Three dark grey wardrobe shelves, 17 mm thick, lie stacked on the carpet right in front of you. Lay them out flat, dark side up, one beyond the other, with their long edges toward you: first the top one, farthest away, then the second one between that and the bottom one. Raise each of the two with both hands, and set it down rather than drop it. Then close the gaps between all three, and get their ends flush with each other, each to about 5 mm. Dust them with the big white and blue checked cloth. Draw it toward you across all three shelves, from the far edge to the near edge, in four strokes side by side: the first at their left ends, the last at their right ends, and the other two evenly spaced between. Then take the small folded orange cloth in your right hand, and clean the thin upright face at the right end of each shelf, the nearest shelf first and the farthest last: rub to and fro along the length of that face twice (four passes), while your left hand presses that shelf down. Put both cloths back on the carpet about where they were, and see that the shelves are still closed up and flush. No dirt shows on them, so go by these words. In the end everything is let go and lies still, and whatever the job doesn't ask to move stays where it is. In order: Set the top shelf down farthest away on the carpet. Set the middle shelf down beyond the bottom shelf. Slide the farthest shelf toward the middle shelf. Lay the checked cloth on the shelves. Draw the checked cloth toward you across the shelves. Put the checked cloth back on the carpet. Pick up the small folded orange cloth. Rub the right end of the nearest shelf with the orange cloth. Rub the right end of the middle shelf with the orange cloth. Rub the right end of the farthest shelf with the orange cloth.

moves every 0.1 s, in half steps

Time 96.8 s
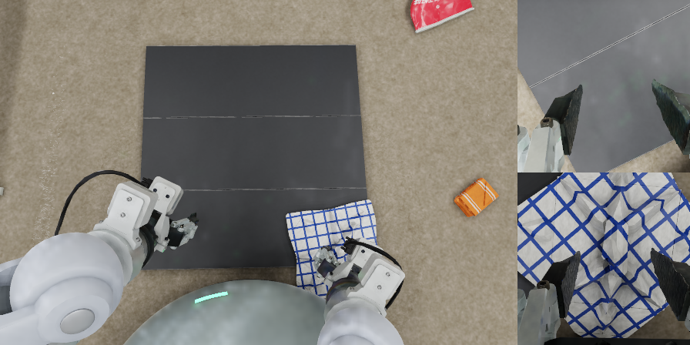C580 R549670239517594529586500450060e608569171 L473657260515594531591500458059e386548208

R518456518502504500500e511490489 L566502502500508500500
R522458520e511488489 L564502500500506500500
R538468524500506502500 L564504500500506500500e544512546
R555476531500508502500 L569504497500506500500e547510553
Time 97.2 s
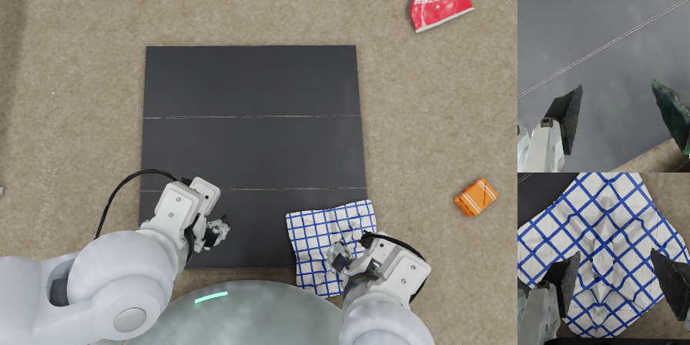C580 R555663241517595528585500447060e611566170 L487657260516594530588500453059e394553215

R562478540502508498500 L562500502502506502500
R563484534502508498506 L561502494
R565490532502510500506 L565504488500504500500
R565494530502510500500 L564504484e549512533
